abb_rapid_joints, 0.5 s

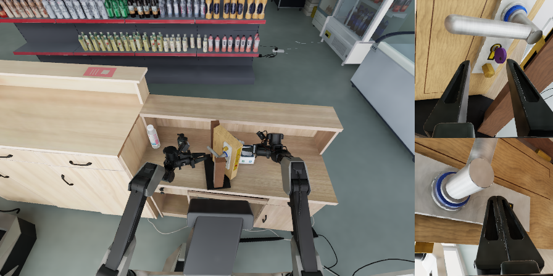R joints 2 148 -117 2 65 18, 557 -171 206, 30 92 -26, 45 -38 -81, 0. L joints -17 148 -87 -61 -54 -14, 504 32 215, 31 -95 -2, -88 -30 36, 32. Camera -59 5 1013, 65 1 -76, 1 -100 0
T_ROB_R: MoveAbsJ [2.0,147.7,-117.1,2.5,65.2,18.2], vmax, fine, tool0;
T_ROB_R: g_MoveTo 0.0;
T_ROB_L: MoveAbsJ [-17.4,148.1,-87.3,-60.6,-54.2,-13.6], vmax, fine, tool0;
T_ROB_L: g_MoveTo 32.4;

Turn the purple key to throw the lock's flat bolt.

T_ROB_L: MoveAbsJ [-16.6,149.3,-89.1,-59.6,-56.2,-33.4], vmax, fine, tool0;
T_ROB_L: g_MoveTo 31.8;
